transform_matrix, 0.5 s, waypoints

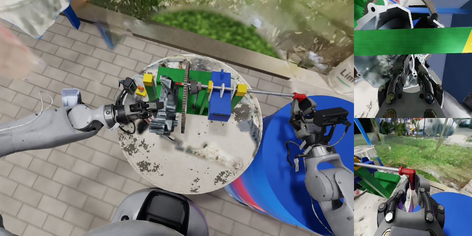R 553 -298 225, 91 42 -8, 42 -91 -3, 15. L 435 111 178, 47 -88 2, -2 1 100, 7. Camera 233 -4 805, 27 8 -96, 28 -96 0
right matrix: 0.082 0.415 0.906 0.553 0.009 -0.909 0.416 -0.298 0.997 -0.026 -0.079 0.225; gripper: 0.015
left matrix: 0.883 -0.016 0.469 0.435 0.469 0.014 -0.883 0.111 0.007 1.000 0.020 0.178; gripper: 0.007

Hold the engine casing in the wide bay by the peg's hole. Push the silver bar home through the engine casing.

right matrix: 0.367 0.426 0.827 0.534 0.062 -0.898 0.436 -0.242 0.928 -0.109 -0.356 0.227; gripper: 0.000
left matrix: 0.888 -0.035 0.458 0.435 0.459 0.038 -0.888 0.108 0.014 0.999 0.050 0.190; gripper: 0.000
